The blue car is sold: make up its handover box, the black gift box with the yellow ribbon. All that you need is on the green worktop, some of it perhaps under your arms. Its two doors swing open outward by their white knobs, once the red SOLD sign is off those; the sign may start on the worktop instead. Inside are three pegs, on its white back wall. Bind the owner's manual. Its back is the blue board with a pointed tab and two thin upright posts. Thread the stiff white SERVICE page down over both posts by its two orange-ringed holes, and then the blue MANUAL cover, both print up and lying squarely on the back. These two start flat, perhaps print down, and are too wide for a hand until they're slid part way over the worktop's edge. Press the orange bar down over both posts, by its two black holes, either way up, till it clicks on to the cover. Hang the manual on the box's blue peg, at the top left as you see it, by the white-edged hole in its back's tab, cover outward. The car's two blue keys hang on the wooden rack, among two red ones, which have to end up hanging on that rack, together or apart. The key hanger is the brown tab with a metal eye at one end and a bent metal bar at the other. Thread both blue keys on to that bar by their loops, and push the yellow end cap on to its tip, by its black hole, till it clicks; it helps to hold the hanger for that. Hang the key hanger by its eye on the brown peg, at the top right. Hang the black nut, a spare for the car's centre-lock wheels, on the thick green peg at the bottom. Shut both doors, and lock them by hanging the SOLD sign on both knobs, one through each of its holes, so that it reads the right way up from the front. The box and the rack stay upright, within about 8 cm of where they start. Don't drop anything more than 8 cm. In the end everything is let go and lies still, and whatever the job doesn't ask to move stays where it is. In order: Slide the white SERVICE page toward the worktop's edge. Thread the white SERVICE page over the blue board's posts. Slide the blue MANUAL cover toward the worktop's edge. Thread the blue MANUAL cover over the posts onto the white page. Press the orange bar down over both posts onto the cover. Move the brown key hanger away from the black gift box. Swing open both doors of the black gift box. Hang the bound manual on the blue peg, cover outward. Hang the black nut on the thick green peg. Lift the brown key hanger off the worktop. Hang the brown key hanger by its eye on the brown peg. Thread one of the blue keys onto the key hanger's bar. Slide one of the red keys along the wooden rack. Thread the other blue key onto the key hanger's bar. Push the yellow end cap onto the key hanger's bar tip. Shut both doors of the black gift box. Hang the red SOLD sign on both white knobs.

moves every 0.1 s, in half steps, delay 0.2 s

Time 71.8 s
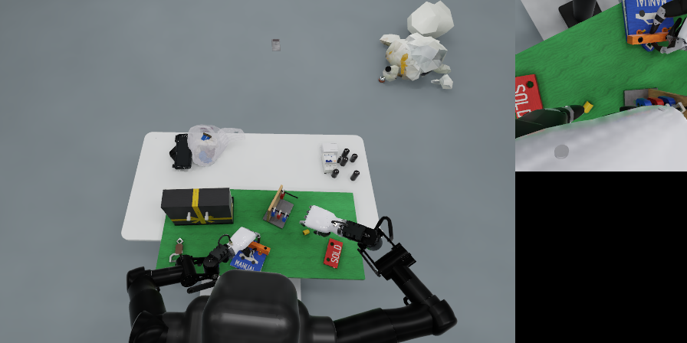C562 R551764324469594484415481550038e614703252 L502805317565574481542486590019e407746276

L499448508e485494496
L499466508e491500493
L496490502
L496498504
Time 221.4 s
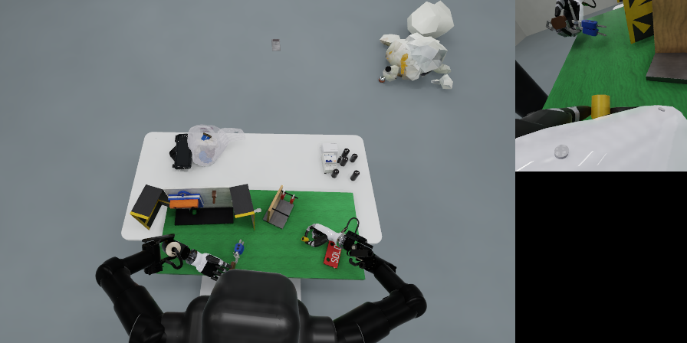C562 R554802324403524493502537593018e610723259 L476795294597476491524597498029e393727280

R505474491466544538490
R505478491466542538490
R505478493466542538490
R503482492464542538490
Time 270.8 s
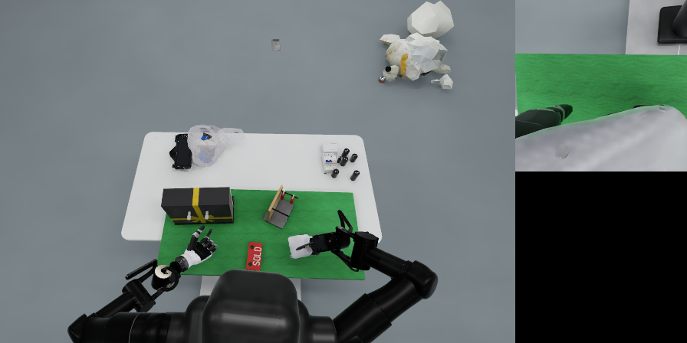C562 R549786305530592473405531499067e603693272 L452782329517485597533594508069e383736242

L524542495463468456500e532542495
L529544489461470456500e534540494
L533542486461472458500e533538492
L538542482459474458500e535536492
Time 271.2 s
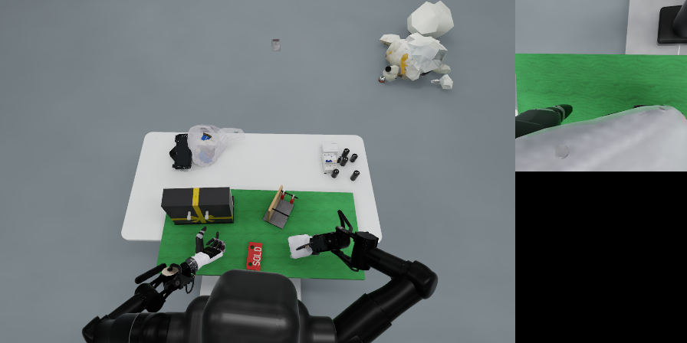C562 R549786305530592473405531499067e603693272 L456791328493511599562578496069e389744241

L544540477460476460500e536534494
L549538471462478462500e536532494
L553534470462480462500e535528492
L555530468462484464500e534526494
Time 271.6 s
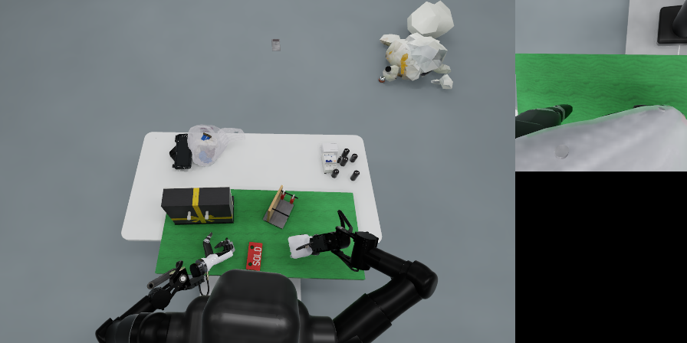C562 R549786305530592473405531499067e603693272 L464799323483543589583554489069e396751239

L557522468464486466500e534524494
L555518468467488469500e532522495
L553512468469490471500e530520495
L551508470471492473500e528516495
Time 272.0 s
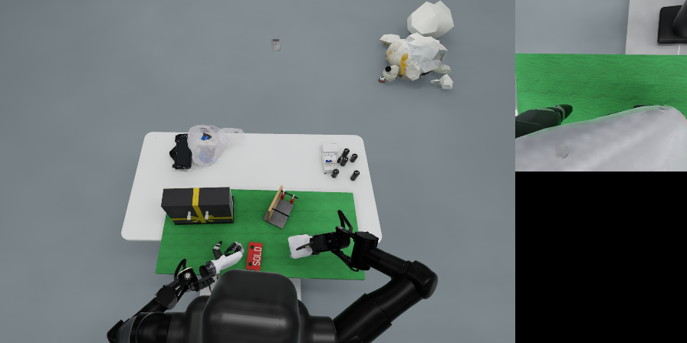C562 R549786305530592473405531499067e603693272 L475804316489568572595528488069e402756238

L547504473473494477500e526514495
L542502477478494480500e522512498
L536500480482496482500e518510498
L528500483486498485500e514508497
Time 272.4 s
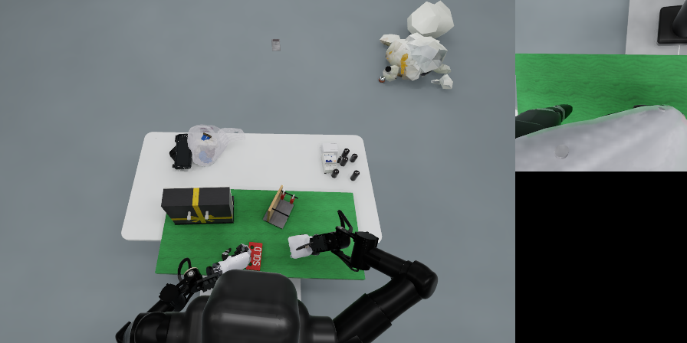C562 R549786305530592473405531499067e603693272 L485805311499582557599509489069e407759237

L521498488489498491500e512506497
L513500493493500495500e508504499
L506498499e502502500
hold
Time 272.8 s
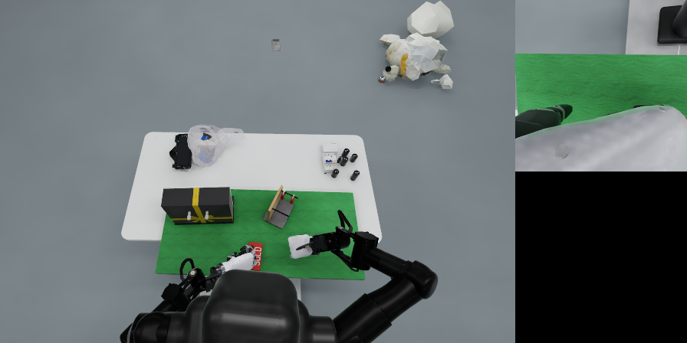C562 R549786305530592473405531499067e603693272 L489805308504586550600501490069e409760237

hold
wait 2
L522508498
L540516496
L546514495
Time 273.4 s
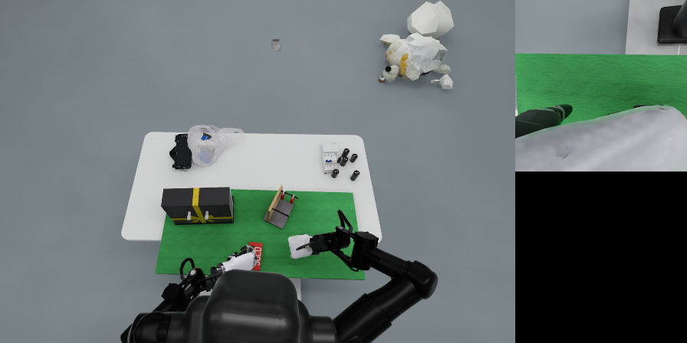C562 R549786305530592473405531499067e603693272 L490806308504586550599501490069e411760237

L528506499
L516512502
L510520503e500500518
L510520501e498500520
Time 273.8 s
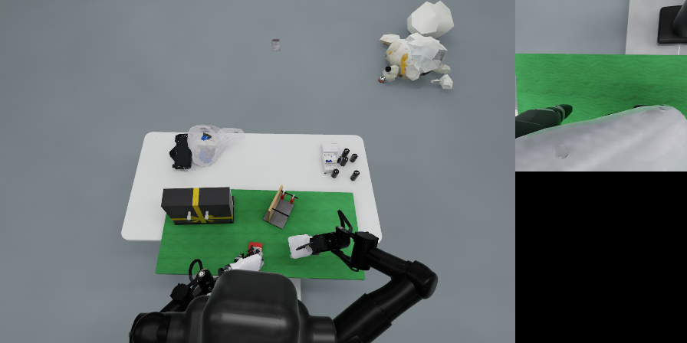C562 R549786305530592473405531499067e603693272 L496809308505586550600500490069e415762238

L503516506
L502514504
L504510502
L506508501
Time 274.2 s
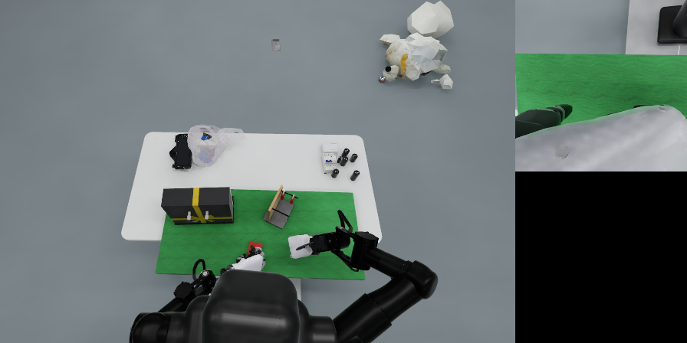C562 R549786305530592473405531499067e603693272 L498812308505586550600500490069e415762241

L504506500
L504506500
L502508502e494498515
L502508502e492498515
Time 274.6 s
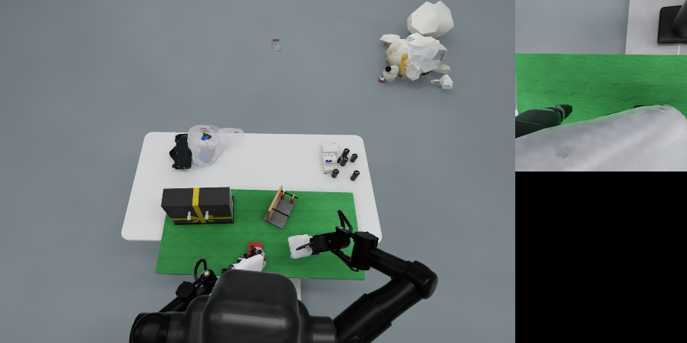C562 R549786305530592473405531499067e603693272 L499814308505586550600500490069e416763241

L493504507502500502460
L496502500500500502460
L498502498500500502460
L498502498500500502460
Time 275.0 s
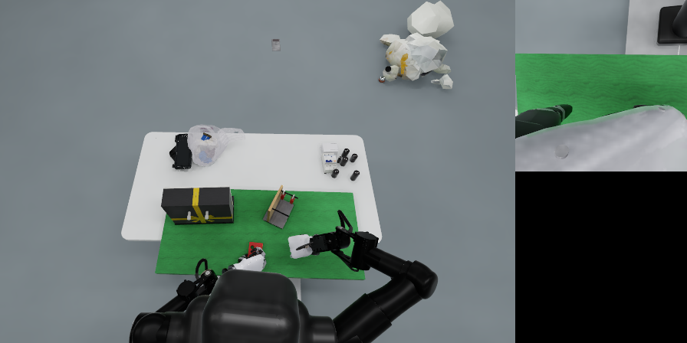C562 R549786305530592473405531499067e603693272 L499815309505586550599500490059e415762243

L498502498500500500460
hold
hold
hold
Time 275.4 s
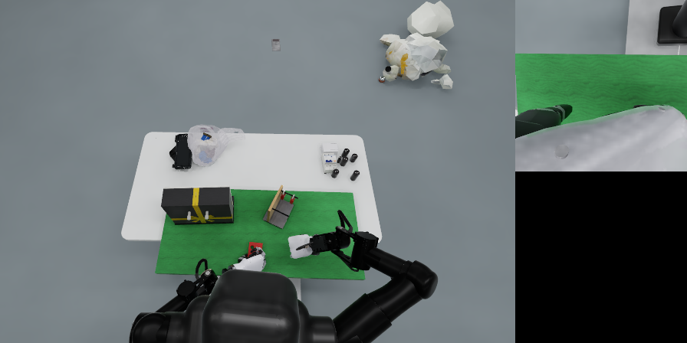C562 R549786305530592473405531499067e603693272 L499814309505586550599500490059e415762243

hold
L500480500
L500460500
L500446504
L500448502
L485466514515510508490
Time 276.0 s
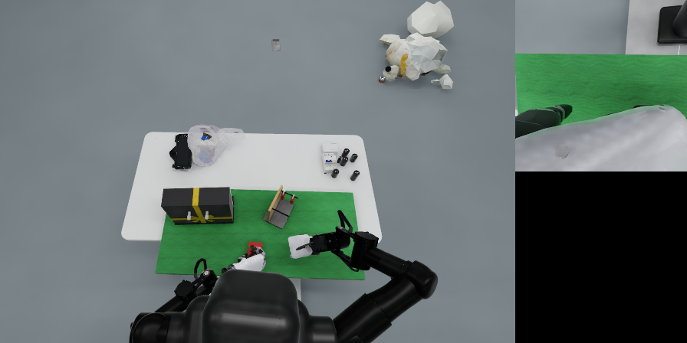C562 R549786305530592473405531499067e603693272 L499809308505587550599501490059e413762243

L470482525528518517490
L453490535537526526490
L449484535543534528490
L441484534544536532490
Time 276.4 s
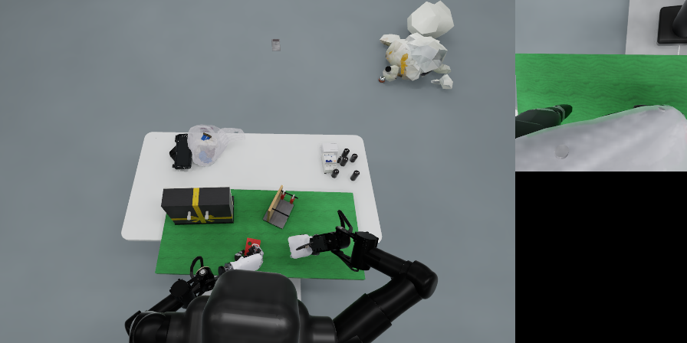C562 R549786305530592473405531499067e603693272 L494805311502578563597514479059e408759246

L439486529542536534490
L438484523540538536490
L437484517538540536490
L435484509536542536490
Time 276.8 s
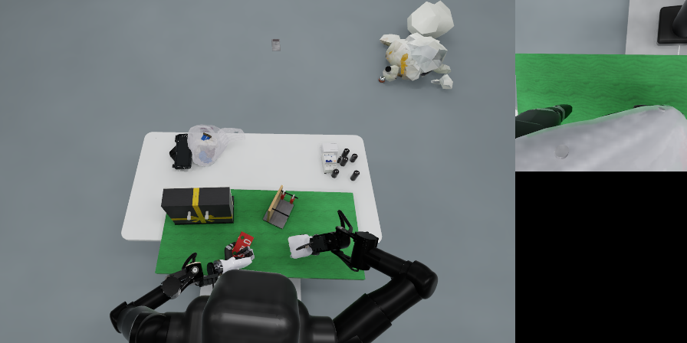C562 R549786305530592473405531499067e603693272 L482802316506557582582545463059e397751252

L430486501534542537490
L427482492532542537490
L426480486532542537490e447414516
L428472487536542534490e451408513
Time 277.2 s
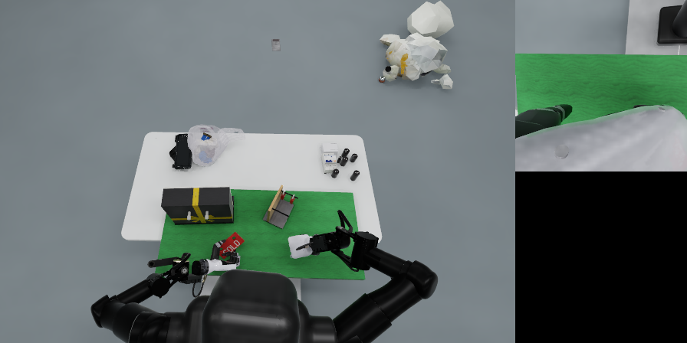C562 R549786305530592473405531499067e603693272 L469800315521539590553573456059e387738255

L426458502540542532490
L429446530543534530490
L429440556549528527490
L437440571545518525490
